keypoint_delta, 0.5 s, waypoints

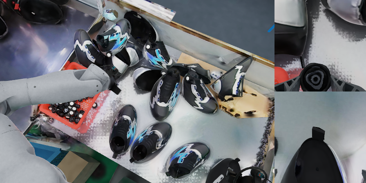R 416 865 -32, 19 88 43, 95 -4 -31, 82. L -118 862 355, 14 92 36, 77 13 -63, 28. Camera 992, 0 94 34, 100 0 0

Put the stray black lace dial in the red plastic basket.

R500500500496500501504500499 L343486440476498513513509470
